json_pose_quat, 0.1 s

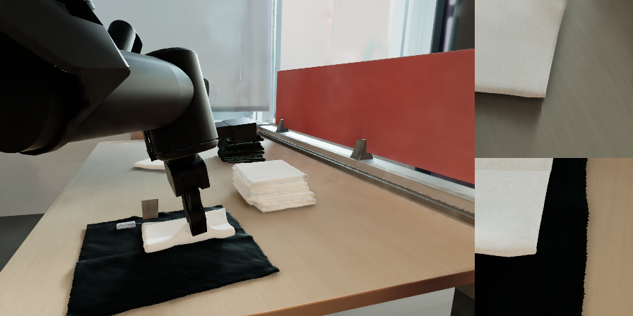R 238 -140 65, 17 12 -98, 10 -99 -10, 9. L 182 491 152, 18 14 -97, -47 -86 -21, 47. Camera 163 -649 296, 27 94 -22, 96 -28 0
{"right": {"position": [0.238, -0.140, 0.065], "rotation": [0.054, -0.993, -0.046, -0.090], "gripper": 0.009}, "left": {"position": [0.182, 0.491, 0.152], "rotation": [0.092, -0.961, 0.252, -0.070], "gripper": 0.047}}

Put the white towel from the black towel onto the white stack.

{"right": {"position": [0.240, -0.138, 0.072], "rotation": [0.055, -0.993, -0.044, -0.092], "gripper": 0.000}, "left": {"rotation": [0.091, -0.961, 0.252, -0.070]}}
